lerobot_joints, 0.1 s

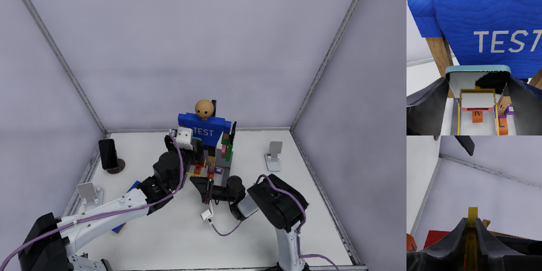R joints 31 118 39 76 -49 -111, 336 21 130, 17 98 -3, -32 9 94, 12. L joints -48 87 64 26 -34 1, 383 18 322, 97 -25 4, -25 -97 1, 70. Camera -79 -18 836, 69 -1 -72, -2 -100 0
{"right_j1.pos": 31.3, "right_j2.pos": 118.1, "right_j3.pos": 38.6, "right_j4.pos": 76.0, "right_j5.pos": -48.8, "right_j6.pos": -111.0, "right_grip.pos": 13, "left_j1.pos": -48.4, "left_j2.pos": 87.0, "left_j3.pos": 63.5, "left_j4.pos": 25.6, "left_j5.pos": -33.6, "left_j6.pos": 0.8, "left_grip.pos": 78}

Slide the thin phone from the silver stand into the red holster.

{"right_j1.pos": 31.3, "right_j2.pos": 118.1, "right_j3.pos": 38.6, "right_j4.pos": 76.0, "right_j5.pos": -48.8, "right_j6.pos": -111.0, "right_grip.pos": 0, "left_j1.pos": -48.6, "left_j2.pos": 88.2, "left_j3.pos": 59.9, "left_j4.pos": 33.9, "left_j5.pos": -34.1, "left_j6.pos": 2.8, "left_grip.pos": 32}
